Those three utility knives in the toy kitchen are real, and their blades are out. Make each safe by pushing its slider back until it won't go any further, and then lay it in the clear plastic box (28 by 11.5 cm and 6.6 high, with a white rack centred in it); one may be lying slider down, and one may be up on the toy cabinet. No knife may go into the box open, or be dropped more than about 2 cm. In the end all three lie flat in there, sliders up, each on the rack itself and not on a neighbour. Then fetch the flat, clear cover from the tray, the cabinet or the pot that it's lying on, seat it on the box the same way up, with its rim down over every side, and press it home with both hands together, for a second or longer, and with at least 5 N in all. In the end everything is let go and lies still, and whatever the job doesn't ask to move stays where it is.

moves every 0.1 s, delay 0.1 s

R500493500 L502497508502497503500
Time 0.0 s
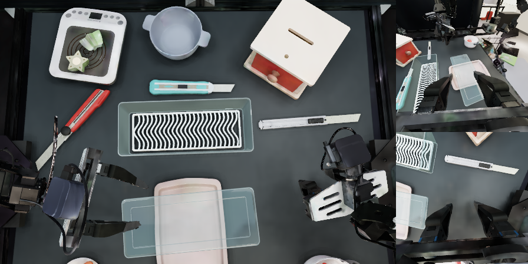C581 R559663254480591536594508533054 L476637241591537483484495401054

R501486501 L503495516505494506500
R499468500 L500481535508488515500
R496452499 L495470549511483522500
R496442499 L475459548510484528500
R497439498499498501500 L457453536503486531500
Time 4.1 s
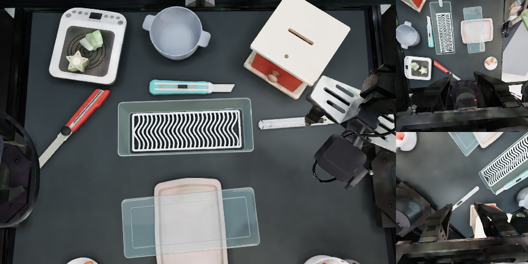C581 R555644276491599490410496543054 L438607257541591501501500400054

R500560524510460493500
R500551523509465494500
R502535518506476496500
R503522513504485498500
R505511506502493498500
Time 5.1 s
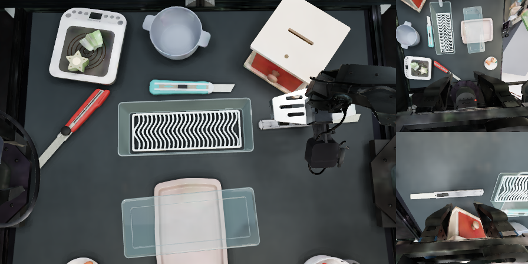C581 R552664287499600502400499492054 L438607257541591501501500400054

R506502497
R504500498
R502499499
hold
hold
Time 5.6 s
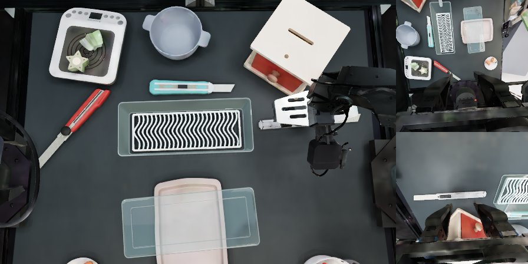C581 R553665287500600501400500492054 L438607257541591501501500400054

hold
hold
hold
hold
R505503500500500500481
R510507501500500500481
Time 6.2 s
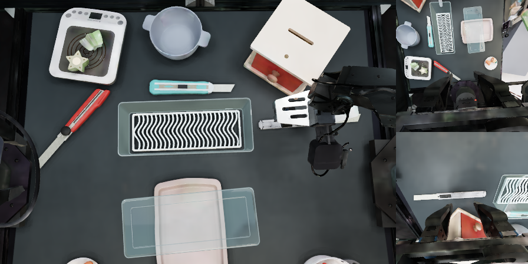C581 R554665286500600501400500492046 L438607257541591501501500400054

R509508501500500500489
R510508501500500501479
R512508501500500501480
R514508501500500500490
R515508501
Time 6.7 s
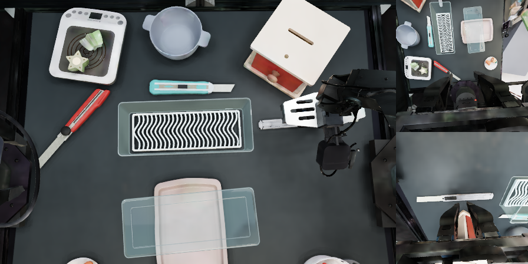C581 R559668287500600501400500491016 L438607257541591501501500400054

R515508501500501500484
R515509500500500500484
R515511500
R512510500
R511508501
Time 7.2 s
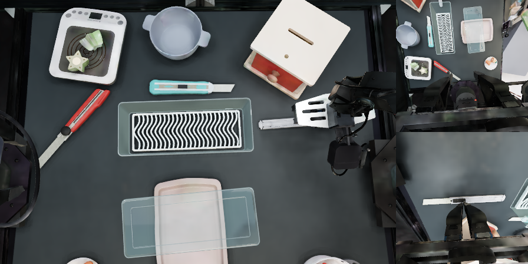C581 R565672287499600501400500492000 L438607257541591501501500400054

R512508501
R510509499
R509509498
R509509498
R511509497
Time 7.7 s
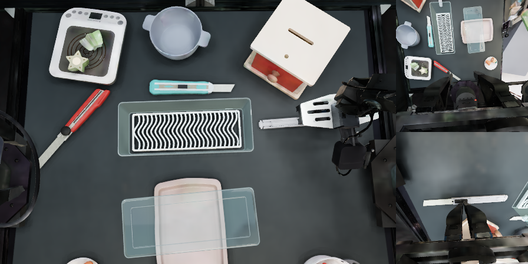C581 R566672287496600502400497491000 L438607257541591501501500400054

R512509496499501497500
R511508496499501497500
R506508496498501497500
R499507496498501496500
R497507495498501496500
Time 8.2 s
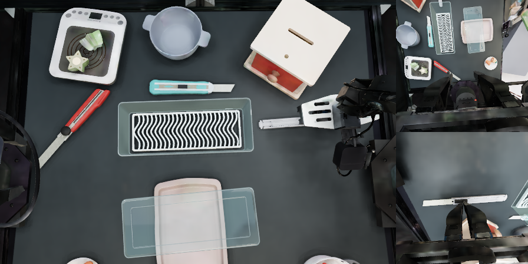C581 R566672287495600503401496491000 L438607257541591501501500400054

R494508495498501496500
R489507495498500497500
R491507495498500497500
R490506495498500497500
R489506495498500497500
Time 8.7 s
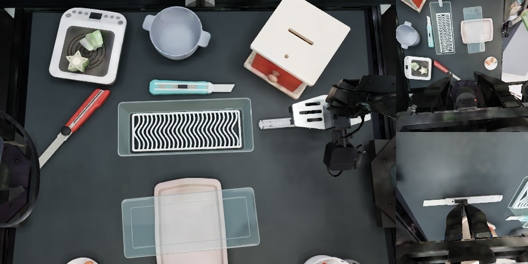C581 R561672287497600503400497491000 L438607257541591501501500400054

R490506495
R489506495
R488506495
R488506495
R489506494
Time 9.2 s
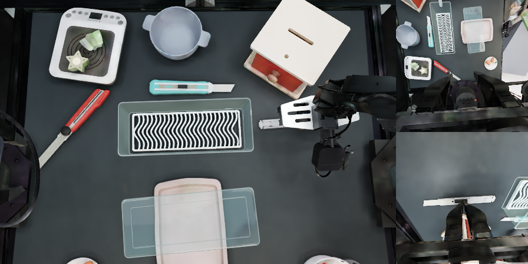C581 R556672287497600502400498491000 L438607257541591501501500400054

R490506495
R490506495
R491506495
R492506495
R493506495
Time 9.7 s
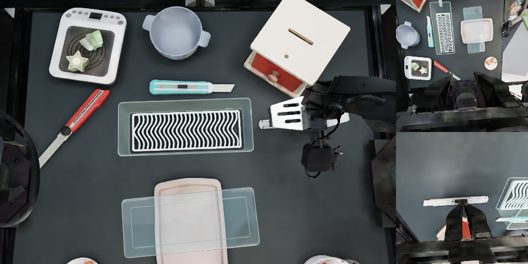C581 R552672286498600502400498492000 L438607257541591501501500400054

R494506495
R494505495
R494506495
R494505495
R495505495
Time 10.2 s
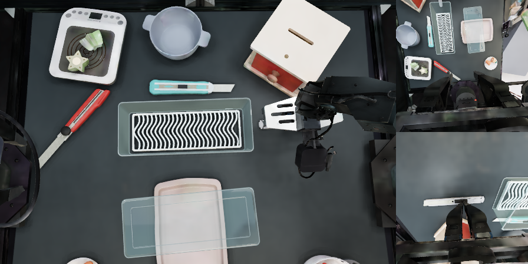C581 R549672286498600502400498492000 L438607257541591501501500400054

R496506495
R496506495
R496506495
R496506495
R496505495
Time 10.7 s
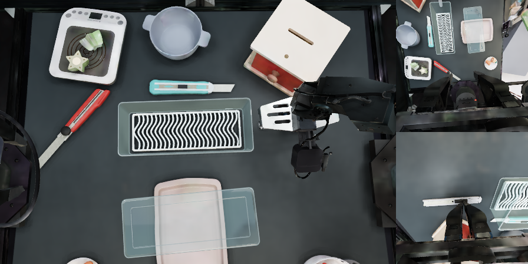C581 R547672286498600502400498492000 L438607257541591501501500400054

R496506495
R496506495
R497506495
R496505495
R496506495
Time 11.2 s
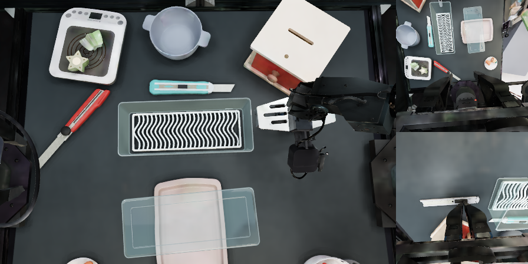C581 R546672286498600502400498492000 L438607257541591501501500400054

R497506495
R498505495
R499506495
R500506495
R500505495
R500500500500500500500
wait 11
R500498499
R500494499
R499491499500510500514
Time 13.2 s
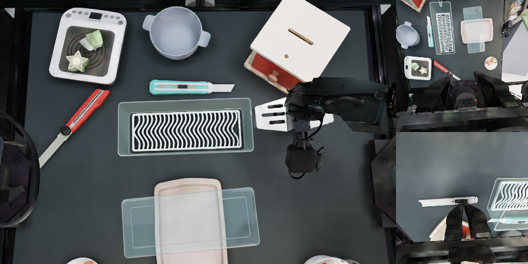C581 R545672286499600502400499492000 L438607257541591501501500400054

R496490500500519500507
R492490500500528501507
R489491499501533502500
R488492499501535502509
R488493499501535501507
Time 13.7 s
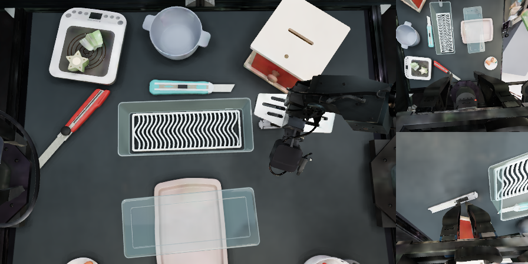C581 R545670285500600501407500536013 L438607257541591501501500400054

R489493499500535501510
R490495498500534501507
R489496499500535501509
R489496498500535501506
R489496498500535501510
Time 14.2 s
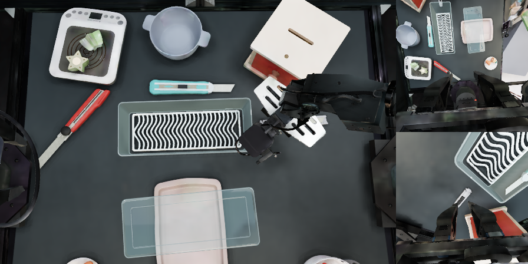C581 R544668285501600501442500581028 L438607257541591501501500400054

R488495498500535501507
R488496498500532501508
R489496498500528501505
R490496498500519501500
R491497499501513501500
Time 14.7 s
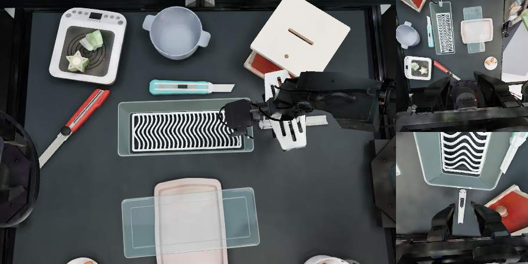C581 R542667285502600500487500599039 L438607257541591501501500400054

R492498499501506501500
R492498499
R493498500
R493497500
R493497500
R493497500
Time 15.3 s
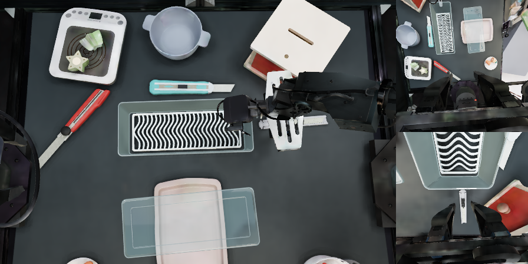C581 R542666284502600500492500600039 L438607257541591501501500400054

R494499500
R496499500
R498500500
hold
hold
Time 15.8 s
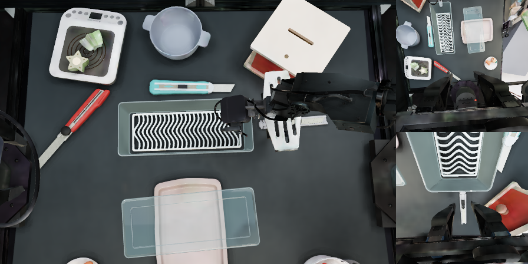C581 R540666284501600501492500600039 L438607257541591501501500400054

hold
R503503501500493500500
R506506501500484501500
R510511502500479500477
R514513502500479499477
R515513502499479499472
R516512502499479499483
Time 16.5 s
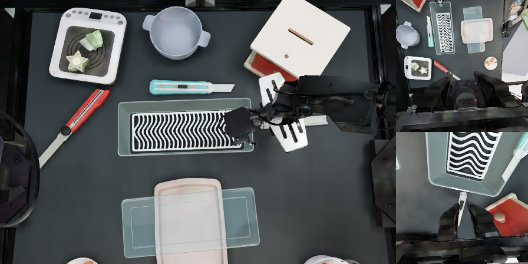C581 R542669285500600501463499593005 L438607257541591501501500400054

R516511502499480499495
R515510502499481499500
R512507501499487499500
R512507500500488500500
R512509500500487500500
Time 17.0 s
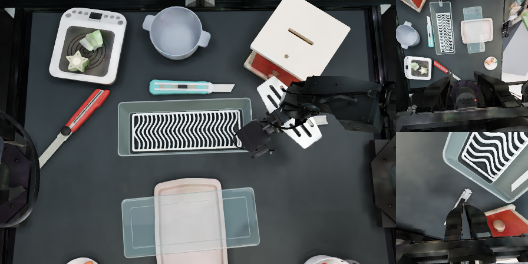C581 R545672286499600501440498580000 L438607257541591501501500400054

R514510501499487499500
R514510500499492498500
R516511499499498497500
R517512498498500496500
R518511498498500496500
